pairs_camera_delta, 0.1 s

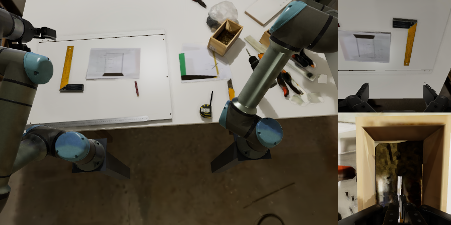R 670 -472 1319, 0 36 93, -59 -75 29, 6. L -476 -281 845, -2 -14 99, -100 5 -2, 88. Camera 1115, 0 -36 -93

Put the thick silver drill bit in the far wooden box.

R: position x=-1 y=+1 z=+3 rotation rx=+0.0 ry=+0.1 rz=+0.1 grip=+15
